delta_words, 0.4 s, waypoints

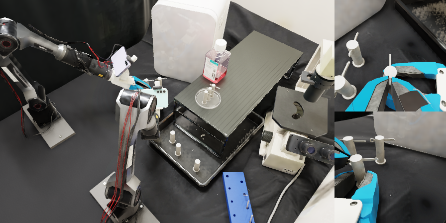R -63 886 783, 3 38 92, 100 0 -3, 20. L -80 840 779, 76 64 13, 26 -11 -96, 2. Camera 904, 0 79 62, 100 0 0

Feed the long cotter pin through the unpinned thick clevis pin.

R up 1 tipaway 0 open 20 L tipaway 1 tipleft 1 open 11
